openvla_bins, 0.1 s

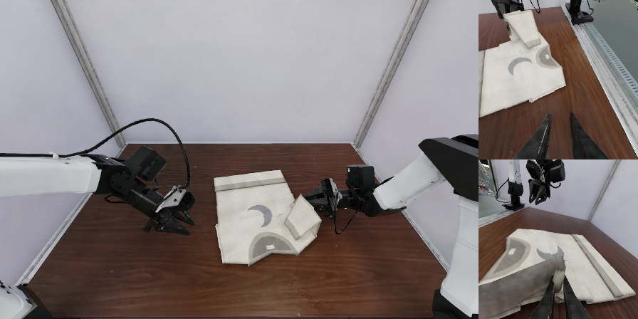R 195 131 630, -98 9 16, 2 -80 60, 11. L -129 172 512, 74 62 27, -23 61 -76, 26. Camera 575, 0 -77 -63

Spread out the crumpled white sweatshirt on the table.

131 128 129 128 128 130 29 128 128 128 128 128 128 72
